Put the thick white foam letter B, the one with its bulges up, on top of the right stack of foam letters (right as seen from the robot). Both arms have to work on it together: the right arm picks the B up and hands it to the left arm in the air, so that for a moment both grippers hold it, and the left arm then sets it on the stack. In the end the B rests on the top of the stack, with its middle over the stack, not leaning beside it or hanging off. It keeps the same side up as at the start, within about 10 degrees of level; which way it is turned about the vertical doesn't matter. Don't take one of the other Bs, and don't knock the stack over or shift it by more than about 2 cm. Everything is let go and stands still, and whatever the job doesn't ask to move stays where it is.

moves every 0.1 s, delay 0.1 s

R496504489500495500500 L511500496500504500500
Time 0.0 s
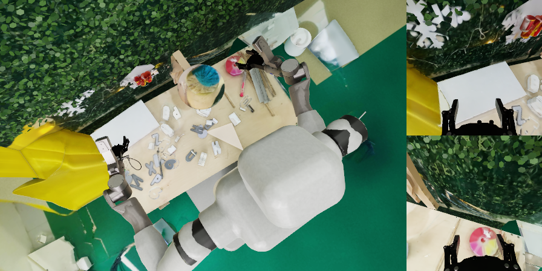C580 R548787388436559550564504577070e611745276 L411788295475561576595500531071e473734178

R492508478500490500500 L523500492501507500500
R491513469500487500500 L527501489501508500500
R491515466500486499500 L525502489500507500500
R492514469499487499500 L520501491500506501500
R491513469500487499500 L520500492500506501500
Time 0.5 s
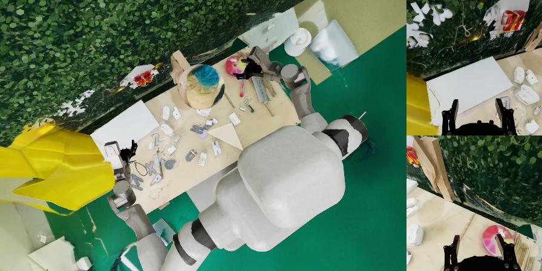C580 R543792375427559536546503588070e616744274 L422789292484559579598500520071e475731172

R491514467500487500500 L522501491500506500500
R491515467499488500500 L521501491501505500500
R491515467499488499500 L521501491501506500500
R490513466500486499500 L522501491500506500500
R491514467500487500500 L520501492500506501500
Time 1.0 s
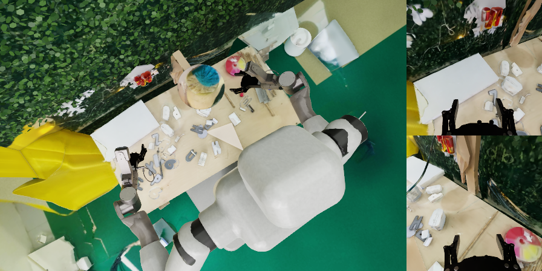C580 R537797359421558519525503597070e620742273 L432789288492558581600500510071e477727166

R492514468500488500500 L521501492500506500500
R491515466500487499500 L523502492500506500500
R491514468500487499500 L522501493501506500500
R491513468500487499500 L522502493501506500500
R490513466500486500500 L523503492500506500500
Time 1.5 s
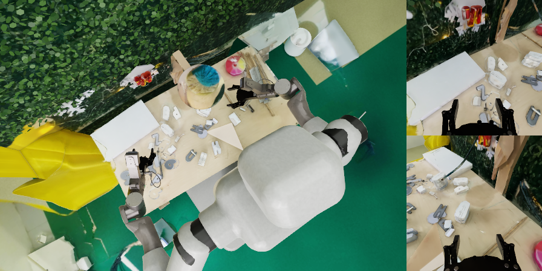C580 R532804343419558501503502600070e622742274 L442789284500557582600500500071e479723162

R490512468500487500500 L523502493500506500500
R490513469500487500500 L523502493500507500500
R489512468500487500500 L524503493500507500500
R489511469500488499500 L522503494501506500500
R488510469500487500500e501500511 L523503495501506500500
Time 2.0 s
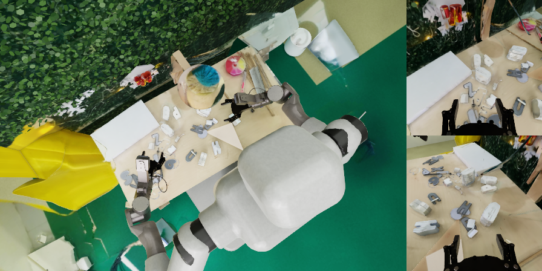C580 R527809327421558483481502598070e622742276 L453790281509556582599500489071e479720158

R486509468500486500500e501500514 L524504494500506500500
R488509470500487500500 L524504495500506499500
R486507469501487500500 L523504496500506499500
R486508468500486500500 L523504496501507500500
R484506468500487501500 L523504496501506500500
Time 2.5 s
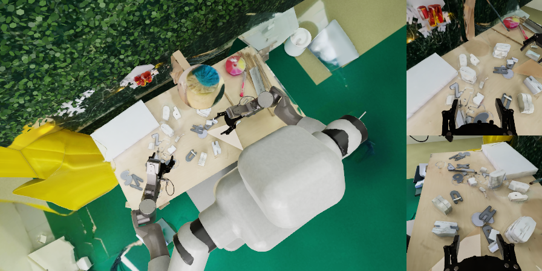C580 R520813311427558465458502591070e620742281 L464792279517555582598500479071e480718157

R483506470500488500500e492502514 L521505496500506500500
R482505468500487500500e491502516 L519505496500506500500
R485505471500487500500 L516504497500506500500
R485504471500484500500 L515505497500507499500
R483504470500483501500 L514504498501508499500
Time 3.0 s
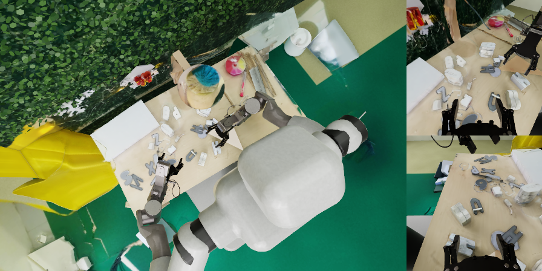C580 R513816295437558448438502578070e614744287 L473794278526555580595500469071e479717157

R486501481501489501500 L508503498501505500500
R490502485501488500500e486499522 L507503498500506500500
R491502484500485500500e482498528 L508502498500507500500
R493502491501488500500 L505502499500505501500
R494501493501487500500 L505502499501506500500
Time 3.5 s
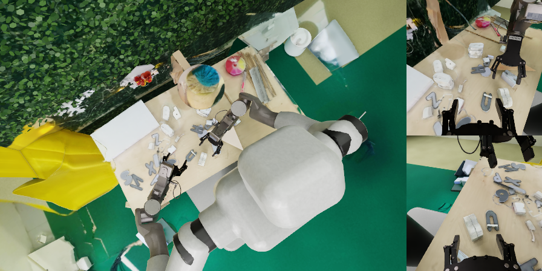C580 R507817287449558436422501563070e605744295 L477795277534554577591500459071e476717158

R495501489500485501500 L506502499501507500500
R493500493500489501500e481495522 L503502500500505500500
R495501495500489500500e480493525 L503501500
R499503496501485499500 L503501499
R497502498501488500500 L503501499
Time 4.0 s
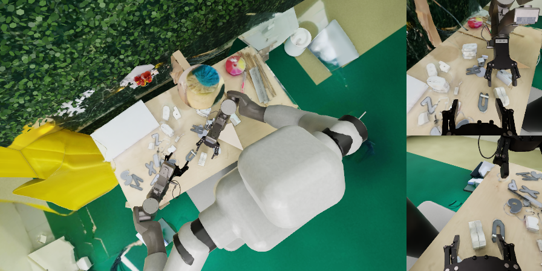C580 R506818282466557426409501542070e595742304 L479795277540553575588500453071e474718159

R494500497500490501500 L502501499
R497501495500489500500e476490517
R496500495500493500500e484490518
R498501499502496500500
hold
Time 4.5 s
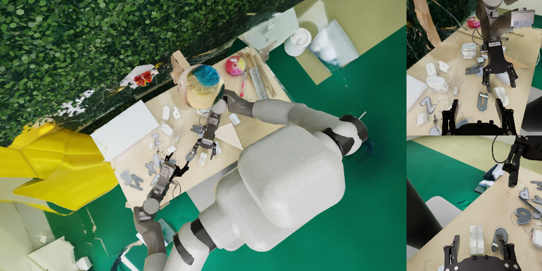C580 R504818280476557422404500529070e586739309 L479795276540553575588500453071e474718159

hold
hold
hold
R500508500500501500484
R500514499500501500484
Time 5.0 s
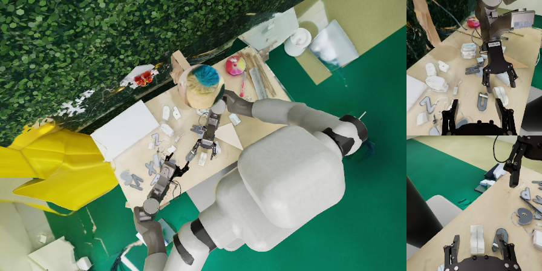C580 R504819280475557422405499530065e585739310 L480795276540553575588500453071e474718159

R501514498500500499489
R500510498500500500486e491496505
R499508499500500500487e492495507
R503509500500500499491
R501508500
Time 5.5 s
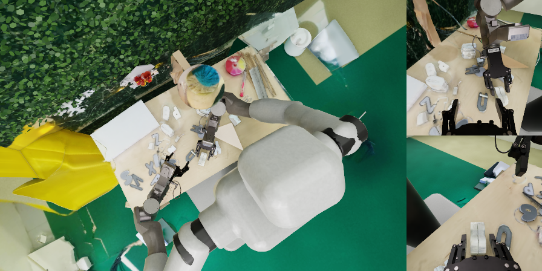C580 R504824279475558422405500530042e581738310 L480795276540553575588500453071e474718159

R499507499
R499506499
R499504499500500500475
R500503499500500500475e496496505
R499501500500500500484e497496506
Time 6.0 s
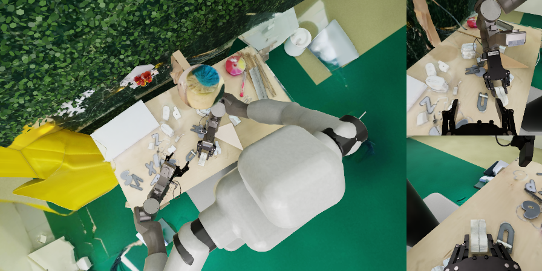C580 R504827278474557422405500531028e578737310 L480795276540553575588500453071e474718159

R502502502501499500490
R501501501500500500490
R501500500500500500490
R501500500
hold
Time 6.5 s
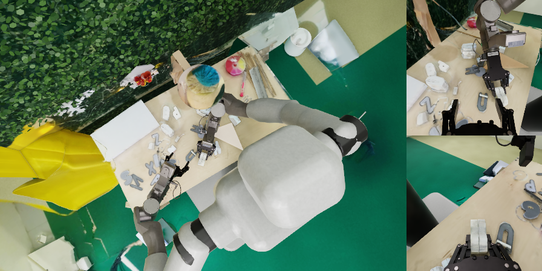C580 R504827279475557422405500531027e578737311 L480795276540553575588500453071e474718159

hold
hold
R501492501 L508503501501502500500
R501484501 L515507501501504500500
R500479504500505500490 L518510500500505499500
R500477505500510500490 L517510501500505499500
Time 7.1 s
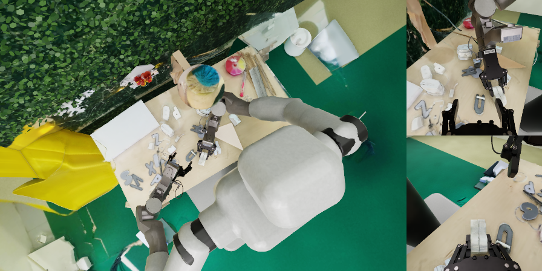C580 R504822280473558423406500533027e585736313 L485797276544552573586500449071e475720160

R504479510500514501490 L517510502501505499500
R505480512500515501490 L517510502501505500500
R507485516499515500490e539494507 L515511503500505500500
R506488515499514501490e532493505 L514510504500505499500
R506494512501509500490 L509507504500503499500
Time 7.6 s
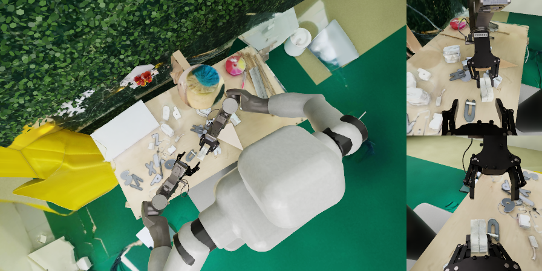C580 R506814287454557432417500556027e603735316 L493802278551551569581500441071e475723164

R505495508500508500490 L507506504500503500500
R502494510500509500490 L506506505500504500500
R504497509500508500490 L505506505501503500500
R503497507500504500490 L504505505501503500500
R502497506 L504505504500504499500
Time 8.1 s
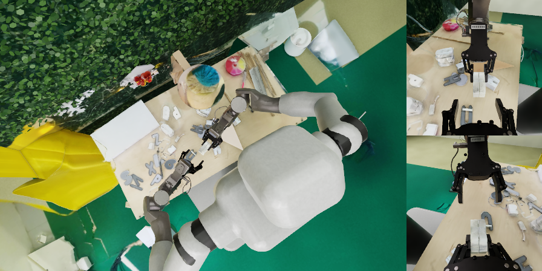C580 R508812291447558438425500566027e611734316 L497805280555550567577500437071e475727167

R501496507 L502504505500503500500
R501496507 L501504505
R501496507 L503504504
R500497505 L501503502
R498498503
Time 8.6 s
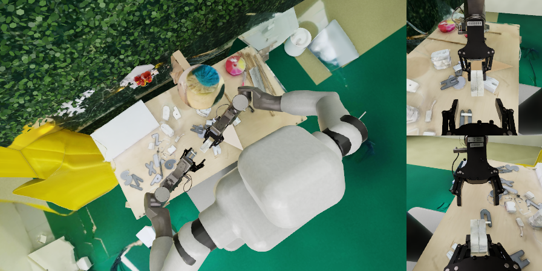C580 R509811293447558438425501566028e612733317 L499806282557550566575500434071e475729170

R498498502 L498501500
R498498501 L498501500
R499498501
R499499501
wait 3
L505505506500500500488
L510509511500500500488
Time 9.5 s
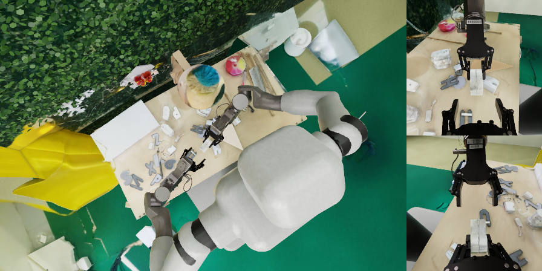C580 R509811293446558439425500566028e612733317 L498807282556550565576500435067e475730171

L513509513500501499492
L510506509
L507505507500500500482
L507505506500500500482
L507504506500500500488
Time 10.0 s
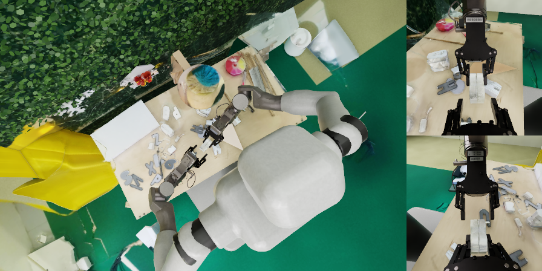C580 R509811293446558439425500566028e612733317 L503810287557550565575500434044e477733174

L506504506
L505504506
L505504505
L504502503
L503501502500500500475
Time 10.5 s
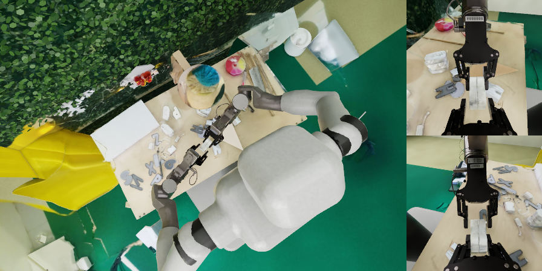C580 R509811293446558439425500566028e612733317 L505812289557550565575500434042e478735176

L502501502500500500475
L502501502500500500483
L502501501500500500490
L502500500501500500490
L501500500501500500490
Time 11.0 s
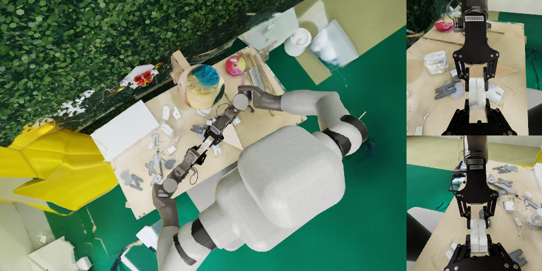C580 R509811293446558439425500566028e612733317 L505812289557550565575500434027e479735177

hold
hold
hold
R499499500500500500524
R499499500500500500524
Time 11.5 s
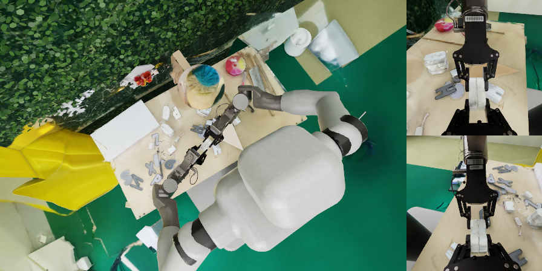C580 R508811293446558439425500566032e612733317 L505812289557550566575500434027e479735177

R500500500500500500519
hold
hold
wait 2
R508499509
R516498518
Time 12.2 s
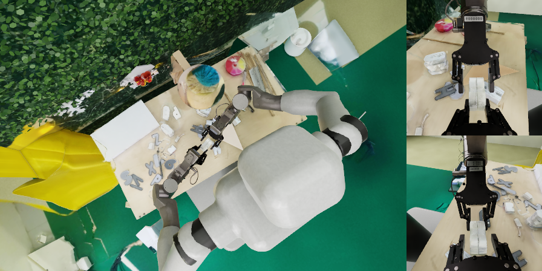C580 R509810294446557438424500566051e613732317 L505812289557550566575500434027e479735177

R523498527 L500500503499496500490
R526497529500502500500 L500500507499492500490
R523498526 L502498508500492499490
R524499524 L502497510501491499490
R526499524500501500500 L501497514500489500490
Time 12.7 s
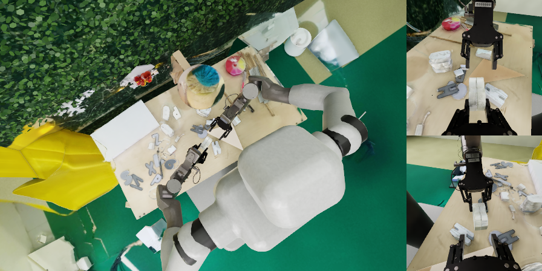C580 R520809305445557438425500566051e619728320 L505812292549550571582500443027e483736176

R525499524501502500500 L503497514500490500490
R526499524 L503496517501489500490
R528498524500502499500 L502497520500488500490
R525500523 L504496519500489499490
R525499523500502499500 L506496522501488499490
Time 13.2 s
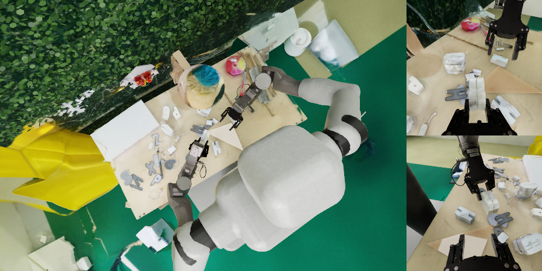C580 R533808317444557440427500569051e625723321 L505812301534550580592500461027e493738177

R527498524500502500500 L508497526501485500490
R524499523501503500500 L511497528500484499490
R519500518501503499500 L513498527500484499490
R513500511 L513498525500484499490
R510500508500502500500 L513499521500485499490
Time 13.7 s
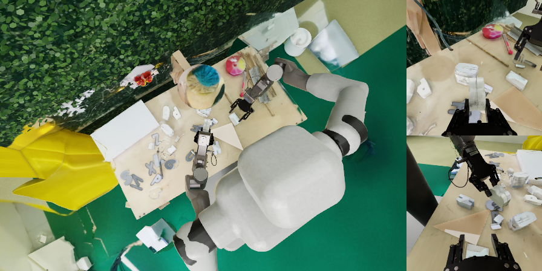C580 R542807326442558442430500571051e629720322 L509811313510550586599501488027e506741183

R506500505 L509500513500490499490
R504501502 L508500510500490499490e508502510
L506501509499487500490e506503511
L509499509500492499490
Re500496504 L506499505500497499490e496503505
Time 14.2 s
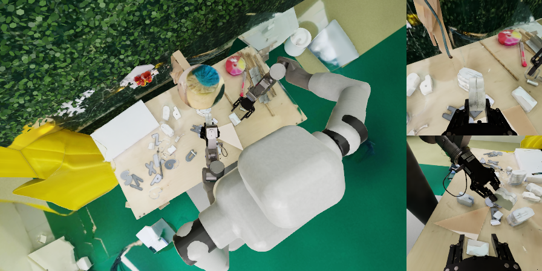C580 R544807326441557443430500572051e630719322 L512810319493550586600500508027e513742188

Re500496504 Le487504502
Re500498502 Le484504501
Re500499500 Le486503501
Re500499500 Le486503501
Re500499501 Le484503502
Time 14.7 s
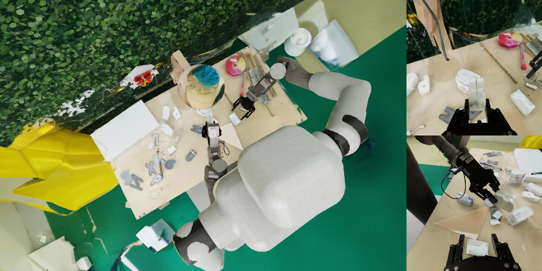C580 R544807327441557443431500572051e630719323 L512810319492550586600500509027e510743189

Re500499501 Le483503502
L502500503500494500490
Re500499501 L501500503500494500490e496503507
Re500499500 L505499502e488503505
Re500500500 Le481503503
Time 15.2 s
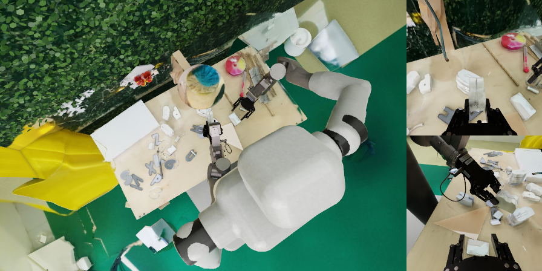C580 R544807327441557443430500572051e630719323 L513810320488550586599500514027e507744191

Re500500500 Le482503503
Re500500500 Le482502504
Re500500500 Le482502504
Re500500500 Le482502504
Re500500500 Le483502505
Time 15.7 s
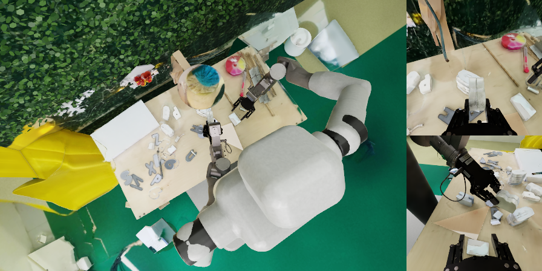C580 R544807327441557443430500572051e630719323 L513810320488550586599500514027e501745193

hold
hold
hold
hold
hold
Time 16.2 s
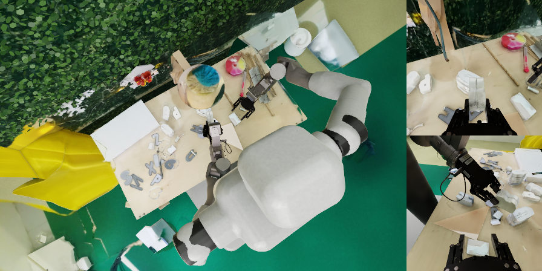C580 R544807327441557443430500572051e630719323 L513810320488550586599500514027e498745193

hold
hold
hold
hold
L497501507500499500490
L495501514500497500490
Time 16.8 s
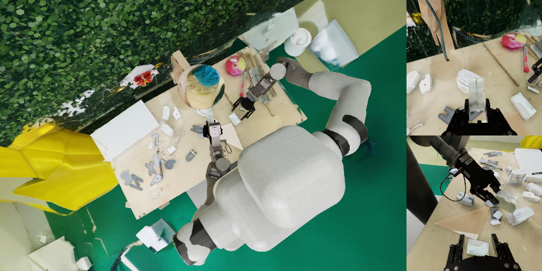C580 R544807327441557443430500572051e630719323 L512811320488550586599500514027e498746195

L493500519500494500490
L493500520500492500490
L494501519500491500490
Re500500500 L497501512500495499490e500503516
L497500510500496499490e496502515
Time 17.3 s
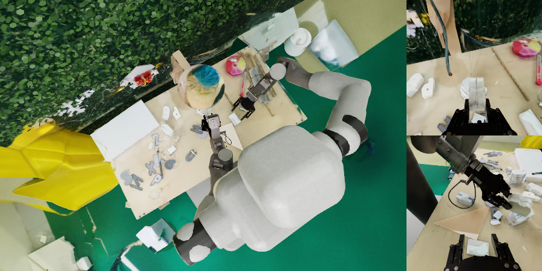C580 R544807327441557443430500572051e630718323 L510811329478550583597499526027e502747203

L496500509500496501490
Re500500500 L500499507e498501511
L500499507500497500490
L498499508500496501490
Re500500500 L500499506e497501510
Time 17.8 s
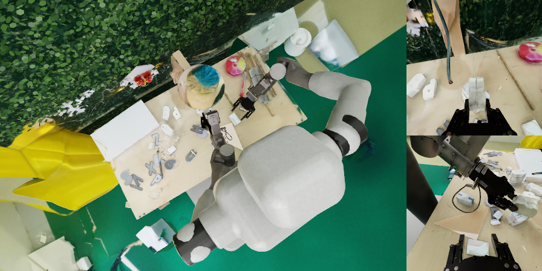C580 R544807327441557443430500572051e630718323 L508811332472550582595501532027e501748208

L500500504e493501508
L499502504
L499505503
L500505501
L501504501
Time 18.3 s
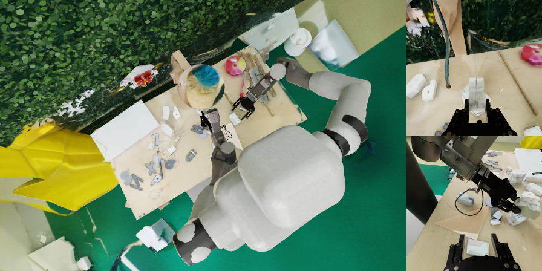C580 R544807327441557443430500572051e630718323 L507813333471550581594501533027e499748212

L501503501e493500506
L501502501e491500507
hold
hold
hold
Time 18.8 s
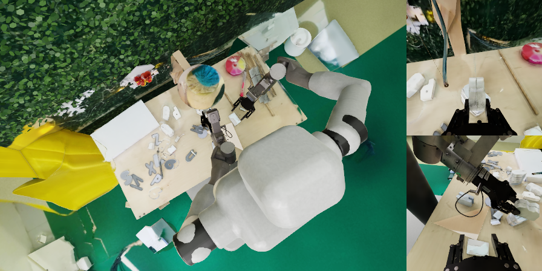C580 R544807327441557443430500572051e630718323 L508814333471550581594500533028e498748213

hold
L500500500500499500514
L500500500500499500510
L501500500501500499507
hold
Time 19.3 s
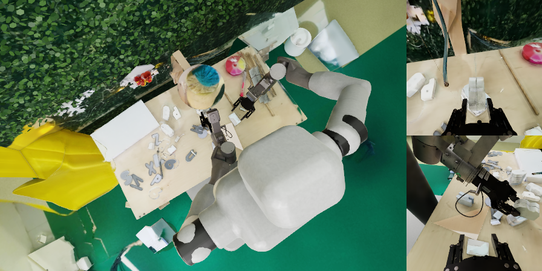C580 R544807327441557443430500572051e630718323 L508813334471550582594500534037e498748213

hold
hold
L502498495500501500500
L504495490
L506493484500507500500
L507491482500511500500
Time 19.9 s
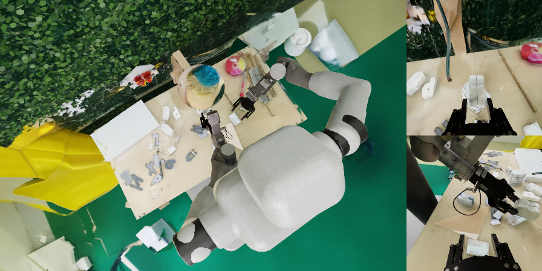C580 R544807327441557443430500572051e630718323 L509812330474550583595499530037e495748209

L502494486500507501500
L502495489500507500500
L502495489500509500500
L498497487500509500500
L500497489501507500500
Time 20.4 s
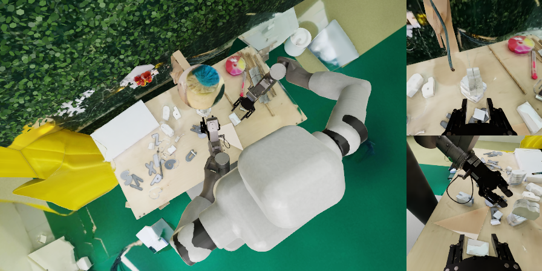C580 R544807327441557443430500572051e630718323 L510810324487550585599500516037e487746201

L500498493500504500500
L501498495500504500500
L500497495500506500500
L498498493500506500500
L497497493501506500500
